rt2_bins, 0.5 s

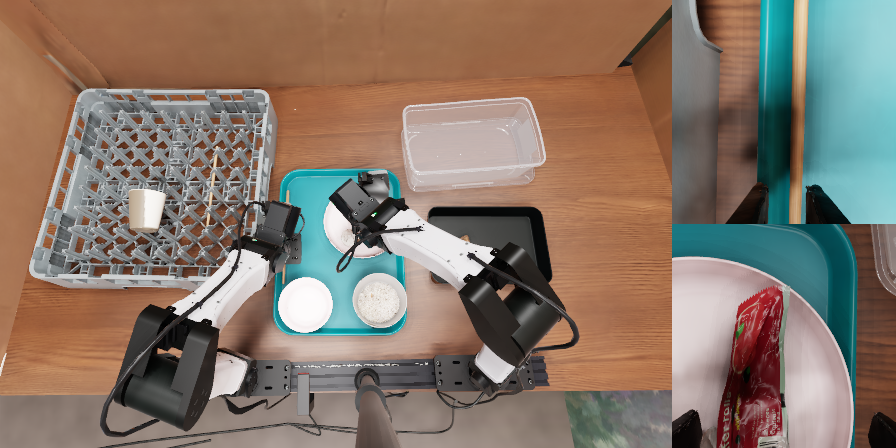R 347 -55 82, 48 -16 -86, 1 -98 19, 67. L 287 175 49, 36 5 -93, -2 -100 -6, 18. Camera 38 30 914, 32 2 -95, -3 -100 -3

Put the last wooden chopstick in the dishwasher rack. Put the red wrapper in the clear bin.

0 135 132 89 126 126 124 70 123 129 98 127 128 126 204
